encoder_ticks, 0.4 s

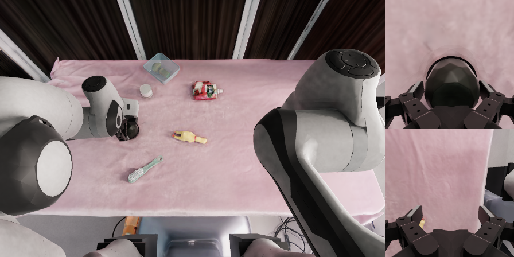R joints 1 -41 1 -155 1 112 45, 320 -238 300, -3 0 -100, -100 -3 3, 85. L joints 1 19 2 -138 -1 158 46, 492 274 34, 0 1 -100, -100 -4 0, 85. Camera 126 -18 869, 40 1 -92, 0 -100 -2
2057,1583,2060,290,2059,3322,2557,85,2054,2270,2070,474,2036,3844,2575,85

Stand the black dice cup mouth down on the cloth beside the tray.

2057,1583,2060,290,2059,3322,2557,85,2058,2268,2068,477,2033,3837,2580,29
